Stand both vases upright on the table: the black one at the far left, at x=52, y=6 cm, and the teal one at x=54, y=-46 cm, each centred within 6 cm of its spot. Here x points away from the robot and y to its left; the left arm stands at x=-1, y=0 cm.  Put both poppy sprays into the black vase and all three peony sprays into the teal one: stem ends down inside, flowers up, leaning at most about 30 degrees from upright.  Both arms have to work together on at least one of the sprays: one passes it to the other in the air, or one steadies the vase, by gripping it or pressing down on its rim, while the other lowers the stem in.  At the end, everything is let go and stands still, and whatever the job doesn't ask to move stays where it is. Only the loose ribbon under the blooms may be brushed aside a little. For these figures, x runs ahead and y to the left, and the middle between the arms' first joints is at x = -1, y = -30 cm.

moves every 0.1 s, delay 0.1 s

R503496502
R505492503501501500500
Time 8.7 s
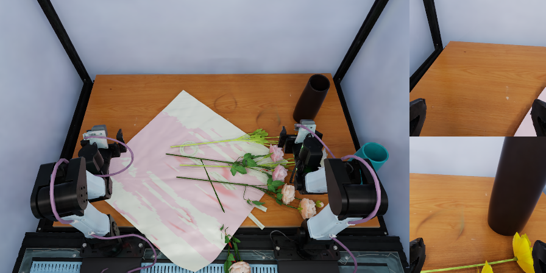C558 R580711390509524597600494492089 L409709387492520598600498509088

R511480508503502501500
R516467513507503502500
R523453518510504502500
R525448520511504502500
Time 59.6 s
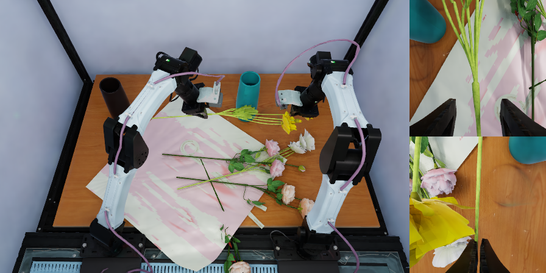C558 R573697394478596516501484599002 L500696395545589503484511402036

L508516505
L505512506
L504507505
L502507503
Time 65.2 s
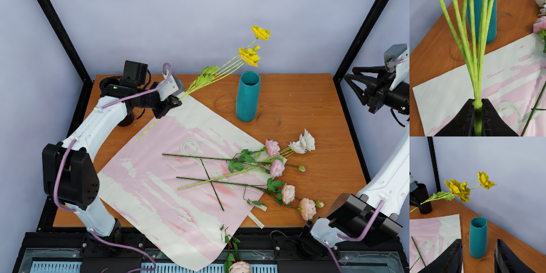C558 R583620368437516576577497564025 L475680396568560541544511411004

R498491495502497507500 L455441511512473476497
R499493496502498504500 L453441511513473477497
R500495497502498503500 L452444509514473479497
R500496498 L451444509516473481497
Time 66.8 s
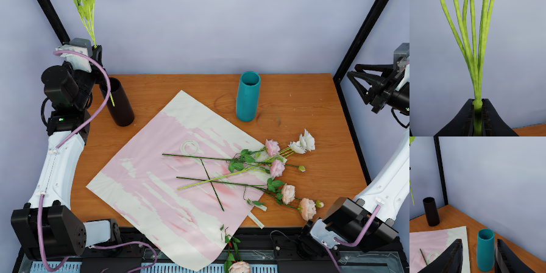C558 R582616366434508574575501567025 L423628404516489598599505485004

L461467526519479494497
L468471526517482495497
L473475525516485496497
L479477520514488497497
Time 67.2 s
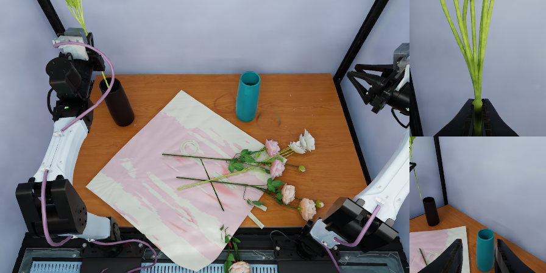C558 R582616366434508574575501567026 L416626415502481598600503499004

L483478516513490497497
L486478509512491497497
L487477505512492498497
L488477499511492498497
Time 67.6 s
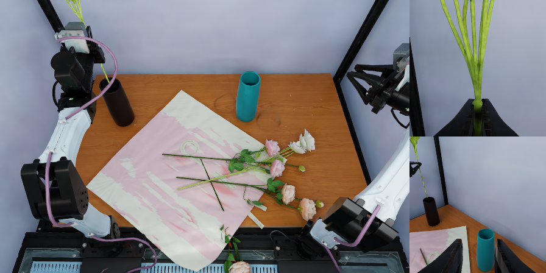C558 R582616366434508574575501567026 L413627422497477597600503504004

L490478496510493498497
L491479494509494498497
L491480494508494498497
L492480495508494498497
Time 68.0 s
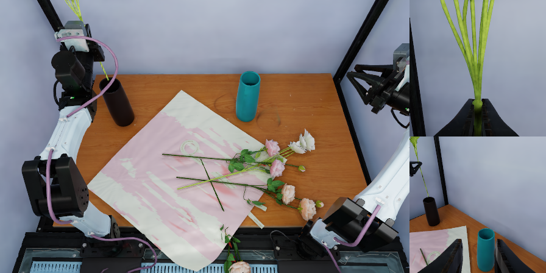C558 R582616366434508574575501567026 L412626423496475597600502505004

L492481495508494498497
L493483495507495498497
L495489496505497498497
L497495498503498499497
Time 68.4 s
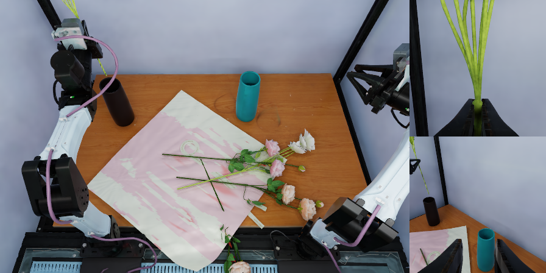C558 R582616366434508574575501567026 L411621422491469595600501510004

hold
hold
L501503502
L501504502
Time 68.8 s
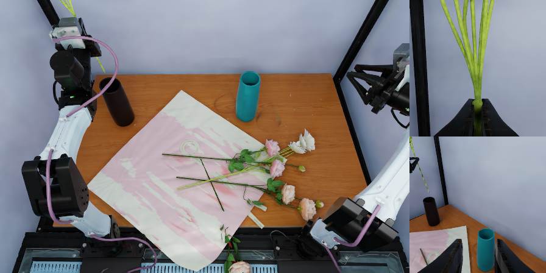C558 R582616366434508574575501567026 L410620421490467594599500511004

L501504502
L501504502
L501503501
L500503501
L500502500
L500502501
L501504501
L501506501498500500497
L502511503497500500497
L503517504496500500497
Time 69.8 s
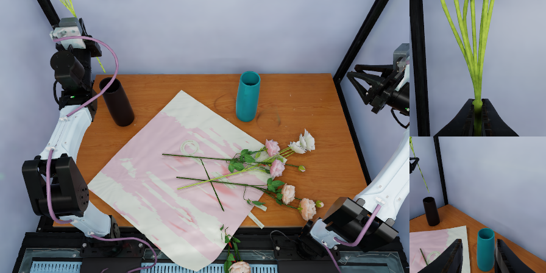C558 R582617366434509574575502566026 L410620422490468594599500511004

L504528507494500500497
L505539509493500500497
L505552511491500501497
L505558512491499502497
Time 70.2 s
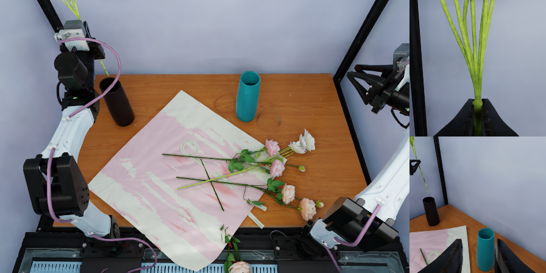C558 R582617366434509574575502566026 L412626423491471595600500509004

L504561513491499504497
L503560513492498505497
L503561514491498506497
L504561515491498507497
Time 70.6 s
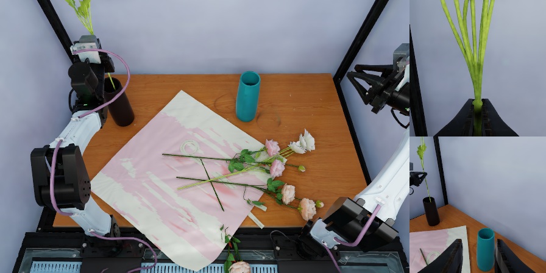C558 R582617366434509574575502566026 L414647429492484598600503509004

L504559514491498507497
L503557512491498508497
L501551508493498507497
L499544505495498506497
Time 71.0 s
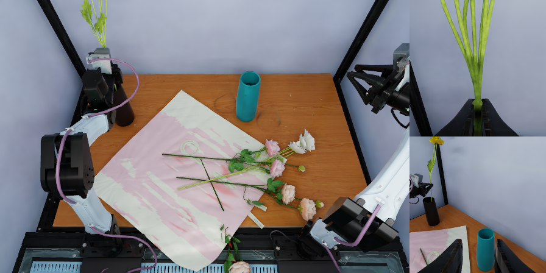C558 R582617366434509574575502566026 L415664433492494599599507509004

L498532501498498505497
L498523498500499504497
L498513496502499503497
L498508495503499503497
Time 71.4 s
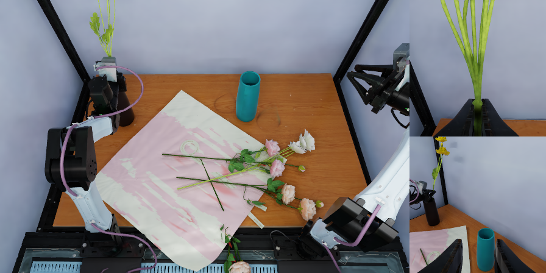C558 R582617366434509574575502566026 L415675435491499600599511509004

L498504495502499503497
L499503496
L499504496
L498503496
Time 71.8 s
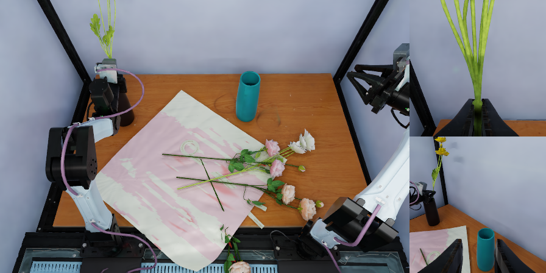C558 R582617366434509574575502566026 L415675435491497600599511509004

L498503496
L498504496
L498503497
L499501498
hold
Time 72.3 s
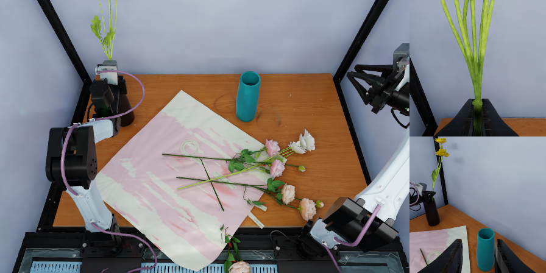C558 R582617366434509574575502566026 L415677434491497600599513509004

hold
hold
hold
hold
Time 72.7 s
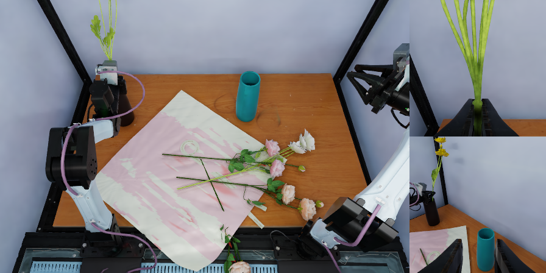C558 R582617366434509574575502566026 L415676434491497599599513510004

L500500500500500499527
L500500500500500499527
L500500500500500499522
hold
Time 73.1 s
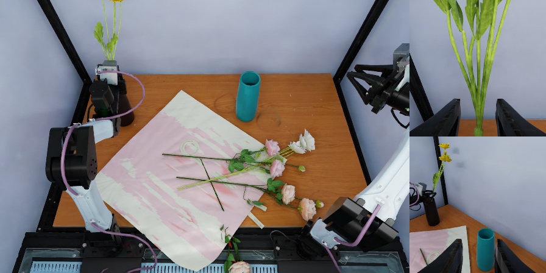C558 R582617366434509574575502566026 L415676434491496599599513510029

hold
hold
L500501499
hold
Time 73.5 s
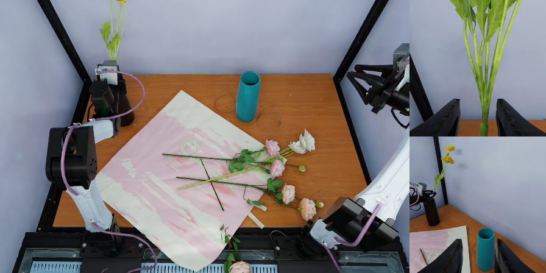C558 R582617366434509574575502566026 L415676434491496599599513510030

L500501492
L501499486
L502496471
L503489460
L507485449502502501500
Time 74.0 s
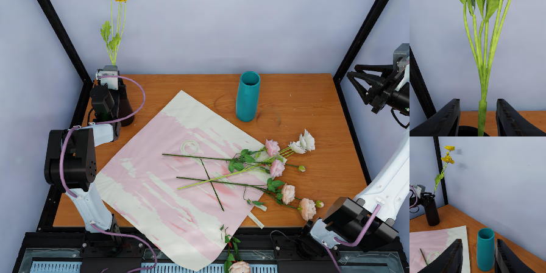C558 R582617366434509574575502566026 L415680429490500600599513510030

L510483444501503502500
L516486445499508505500
L521492448495511509500
L528506455488517513500
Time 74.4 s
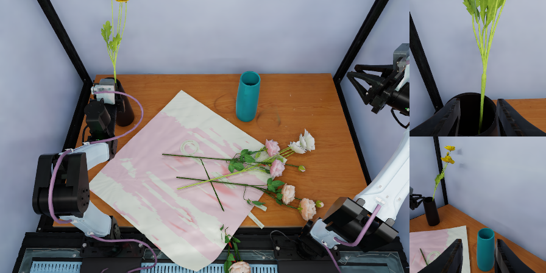C558 R582617366434509574575502566026 L417675409493498600599515507030

L534519460481521517500
L539529463476525520500
L542537464473527522500
L549543463472528522500
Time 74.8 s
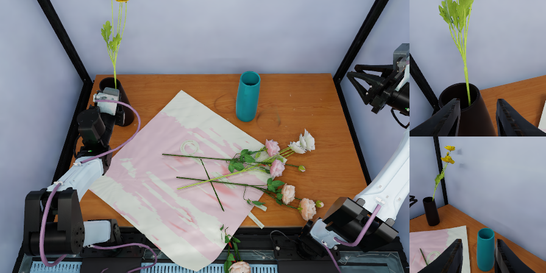C558 R582617366434509574575502566026 L424674399507509599596528491030

L555544463471529522500
L564539464472528522500
L569531466475527521500
L575526468477526521500
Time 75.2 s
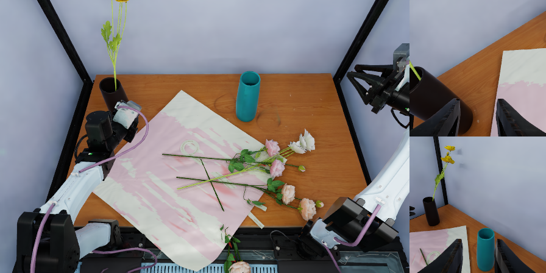C558 R582617366434509574575502566026 L441685389528536589582539458030

L575526470478523521500
L574528473478520522500
L572530474478519523500
L565528473478518523500
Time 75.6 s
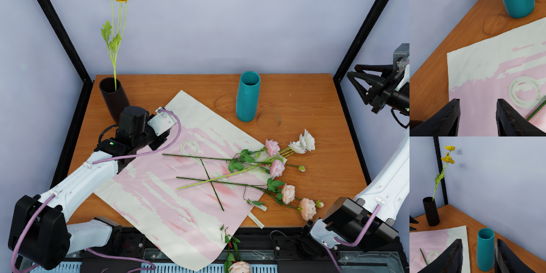C558 R582617366434509574575502566026 L469691380543558570559541430030

L559525473479518523500
L549522472479519523500
L542521470479520523500
L531521468478521524500
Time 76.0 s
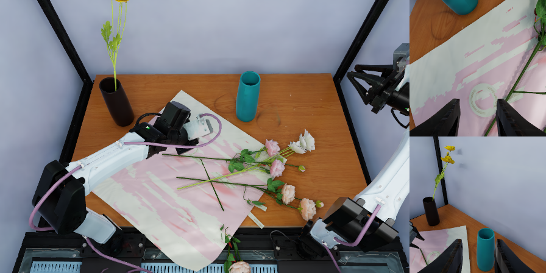C558 R582617366434509574575502566026 L493698373541579545532534412030

L524521465477523524500
L519520461476524524500
L516519459475525523500
L512516459476523521500
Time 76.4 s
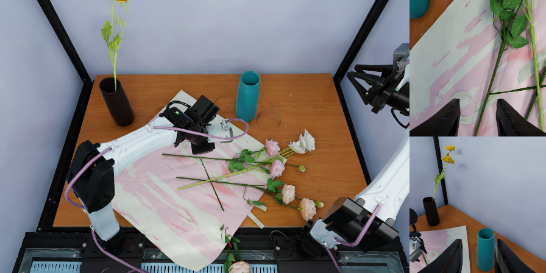C558 R582617366434509574575502566026 L503703368532591526511524404030

L508514461477521519500
L500510465481517515500
L496506470484513512500
L493502476487509508500
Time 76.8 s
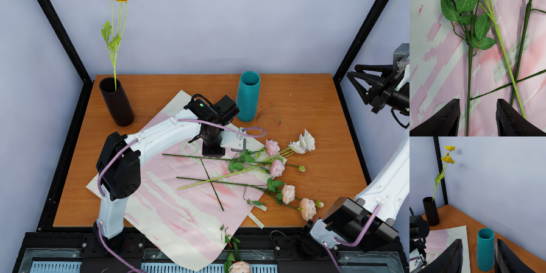C558 R582617366434509574575502566026 L508707361519598506490508401030

L493499481490506506500
L495499485492504504500
L495500486493504503500
L496499487494503502500
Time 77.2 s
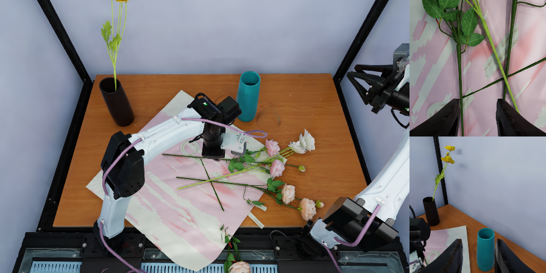C558 R582617366434509574575502566026 L508707360517599503488505401030

L497499488494503502500
L498499489495503502500
L498500492496502502500
L498501495497501501500
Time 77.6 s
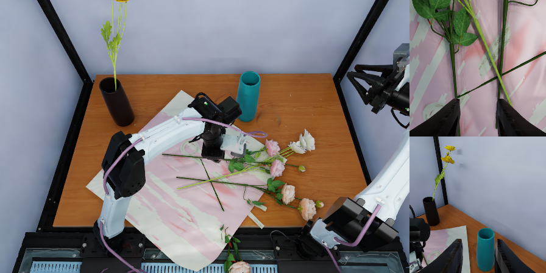C558 R582617366434509574575502566026 L508707357516599499485502401030

L498501497
hold
hold
L500500502
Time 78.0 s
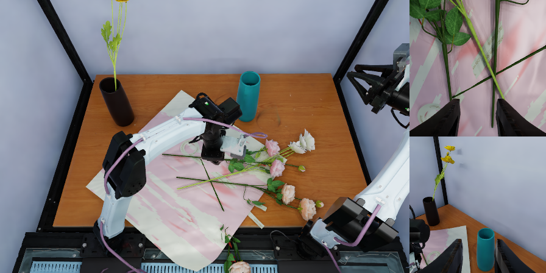C558 R582617366434509574575502566026 L507707356515599497484499401030

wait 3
L501503505
L502505509
L505513518
L508519526
L509528533
L510533535
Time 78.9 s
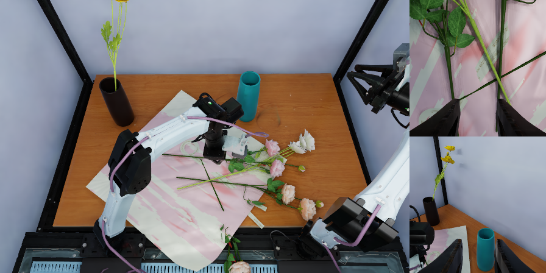C558 R582617366434509574575502566026 L509711359513599495484498401030

L511536529
L512537522502500498500
L512535514503500497500
L510534509503500497500
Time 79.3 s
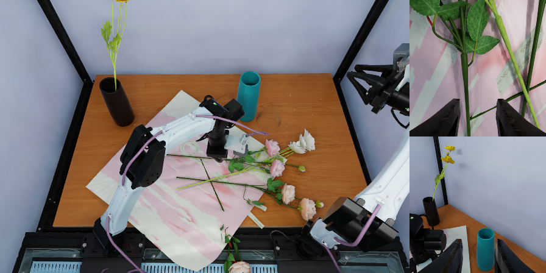C558 R582617366434509574575502566026 L512724367513599495484497401030

L507532505
L506529503
L505523503
L503518502
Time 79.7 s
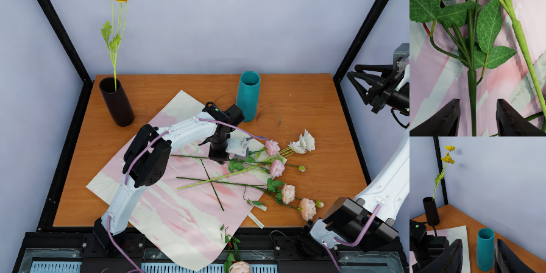C558 R582617366434509574575501566026 L513731368514599496484499401030

L501512501
L500509500
L499508499
L498508499
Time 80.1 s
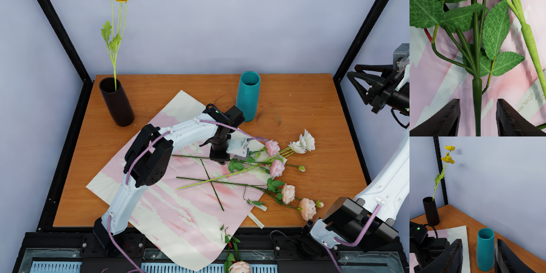C558 R582617366434509574575501566026 L514733369515599498484500401030

L497508498
L497508498
L497507498
L499504500
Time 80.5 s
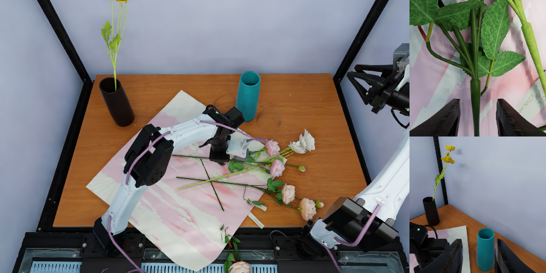C558 R582617366434509574575501566026 L513734368515599497484499401030

hold
hold
hold
hold
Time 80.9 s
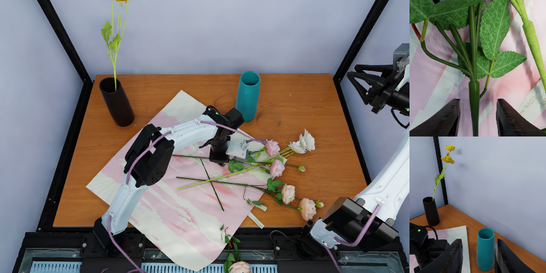C558 R582617366434509574575501566026 L513735368515599497484499401030

hold
L500500500500500500470
L500500500500500500470
L500500500500500500485
hold
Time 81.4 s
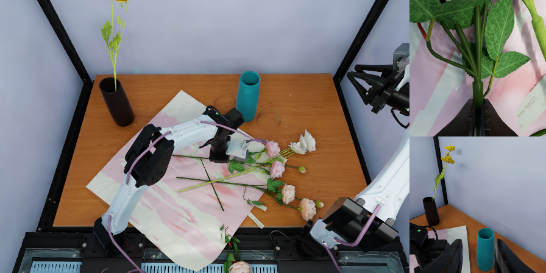C558 R582617366434509574575501566026 L513735368515599497484499401003

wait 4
L500498500
L500497500
L500491500
L500485500
L501472502
L501460503500499499498
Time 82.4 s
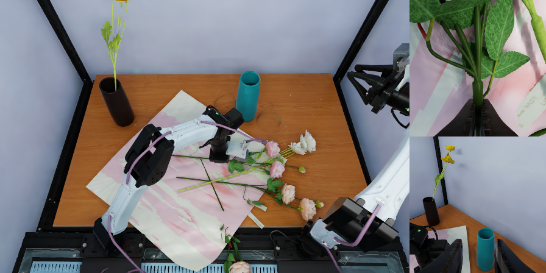C558 R582617366434509574575501566026 L513734368514599496484499401003

L503442508501498496498
L502432510501497494498
L501423512501495491498
L498417514500493488498
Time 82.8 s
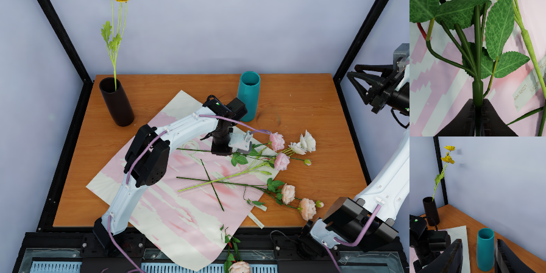C558 R582617366434509574575501566026 L516722371517599499485501401003

L496416517500490483498
L496416518499488480498
L498420517499486477498
L501417516500485473498
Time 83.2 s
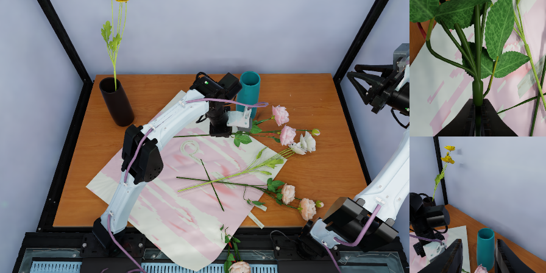C558 R582617366434509574575501566026 L516701378531595503494505400003

L503421514501484470498
L504420513502484468498
L507411516506483464498
L509406519508483462498
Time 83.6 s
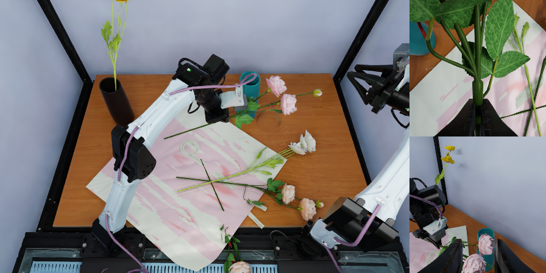C558 R582617366434509574575501566026 L515686383548587508512502401003

L510407520510483461498
L510409522511483462498
L510411523513484463498
L509408524515484463498
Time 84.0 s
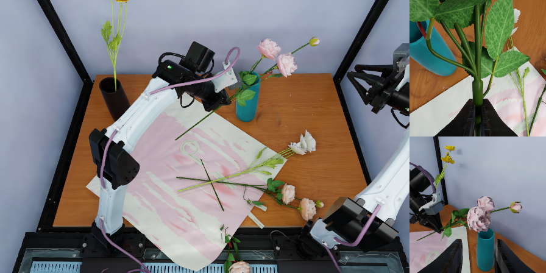C558 R582617366434509574575501566026 L517669388568570522530501405003

L507407524518484464498
L505406523520484465498
L502404522523484466498
L499403522525483467498
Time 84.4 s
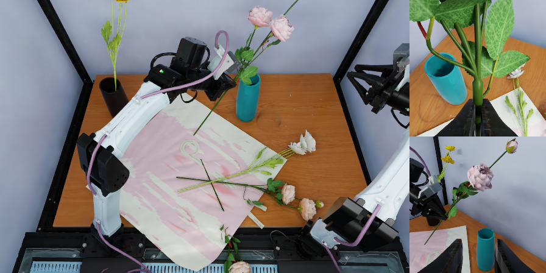C558 R582617366434509574575501566026 L520654394578549538544499410003

L498402521527482468498
L497401519527481468498
L496402518527481469498
L496404515526482469498
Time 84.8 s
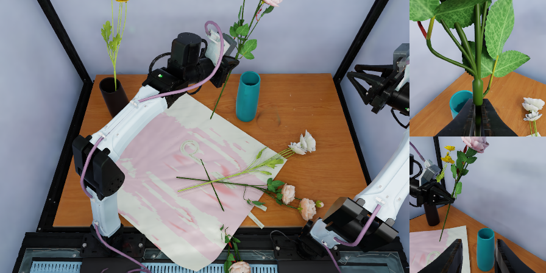C558 R582617366434509574575501566026 L521640402579524556558502418003

L498412517525483471498
L500422520523484473498
L506437526520486477498
L510449529517488479498
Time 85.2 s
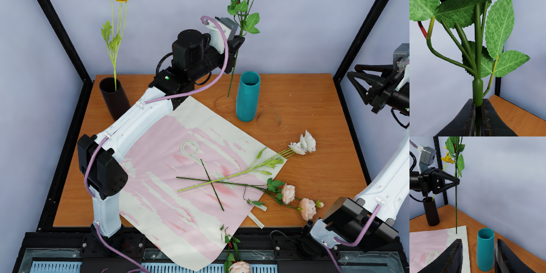C558 R582617366434509574575501566026 L524625408573499568568503427003

L511459528514490483498
L511464524512492485498
L509465518511494487498
L506466513510495488498
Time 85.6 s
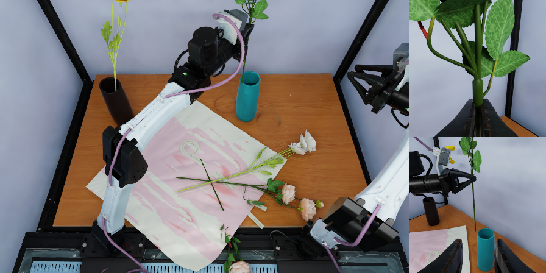C558 R582617366434509574575501566026 L532624420567487573574502432003

L502467506509496489498
L498469502508497491498
L495470498506497492498
L493470495506498493498
